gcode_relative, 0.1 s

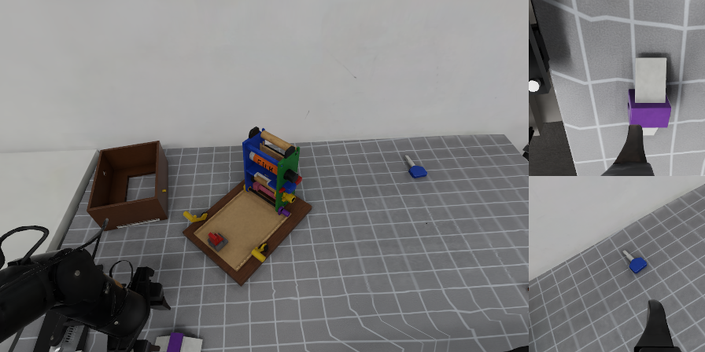R 274 -324 315, 81 -17 -56, -39 -87 -29, 40. L 144 231 76, 3 -24 -97, 100 -6 5, 52. Camera 11 38 597, 66 2 -75, 0 -100 -3

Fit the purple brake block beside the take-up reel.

T1 G91 G1 X0.0 Y0.0 Z0.0 A0.0 B0.0 C0.0 S40.5
T2 G91 G1 X-0.2 Y0.0 Z0.6 A0.0 B0.0 C0.0 S52.2
